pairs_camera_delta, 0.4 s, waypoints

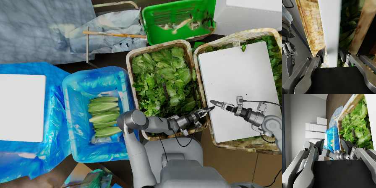R 387 42 981, -87 -34 35, 39 -4 92, 57. L 451 83 1144, 89 -46 1, -1 2 100, 42. Camera 1684, -6 -2 -100

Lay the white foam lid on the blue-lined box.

R: position x=+0 y=+0 z=+0 rotation rx=-0.1 ry=-0.1 rz=+0.1 grip=+1 | L: position x=+0 y=+1 z=-7 rotation rx=+0.0 ry=+3.0 rz=-0.2 grip=-42
